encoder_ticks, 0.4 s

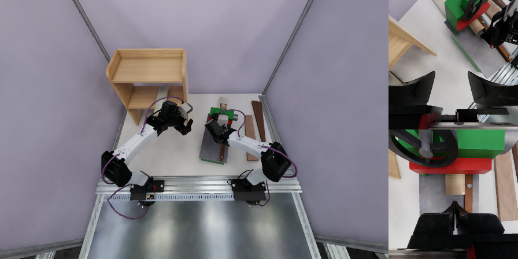R joints 42 85 56 -30 38 42, 302 -146 114, 72 -19 -67, -21 -98 5, 0. L joints -32 81 71 -32 15 11, 308 68 219, 49 -61 -63, -77 -64 2, 86. Camera -180 11 964, 52 1 -85, -1 -100 -1
2531,3019,2682,1704,2483,2531,0,1680,2966,2861,1686,2217,2170,86

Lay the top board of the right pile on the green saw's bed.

2637,2778,2722,1320,2268,2443,0,1767,2804,2859,1569,1957,1976,87
